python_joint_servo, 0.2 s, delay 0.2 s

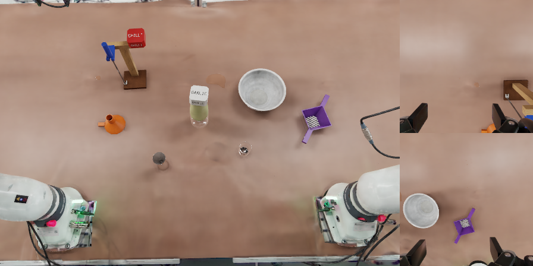R joints 1 1 -4 -87 5 82 1, 530 -523 479, -14 8 -99, -6 -100 -7, 85. L joints -10 15 6 -89 2 105 -5, 641 501 348, 0 7 -100, 2 -100 -7, 85. Camera -82 9 1055, 33 0 -94, -1 -100 -1
right.servo_j([0.022, 0.022, -0.074, -1.527, 0.089, 1.433, 0.019])
right.gripper.move(0.085)
left.servo_j([-0.175, 0.260, 0.100, -1.562, 0.034, 1.837, -0.090])
left.gripper.move(0.085)

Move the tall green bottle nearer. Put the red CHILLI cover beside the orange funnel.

right.servo_j([0.037, 0.008, -0.059, -1.633, 0.214, 1.444, 0.189])
left.servo_j([-0.209, 0.239, 0.081, -1.596, 0.033, 1.849, -0.154])
